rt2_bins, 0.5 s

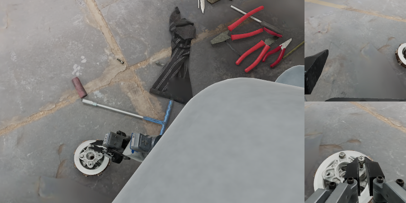R 374 -43 71, 76 40 -52, 47 -88 0, 10. L 295 202 237, 80 -14 -58, -16 -99 1, 101. Camera 88 28 1203, 19 -25 -95, -80 -61 0

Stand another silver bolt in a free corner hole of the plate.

0 128 128 122 128 128 128 255 128 128 128 128 128 128 0
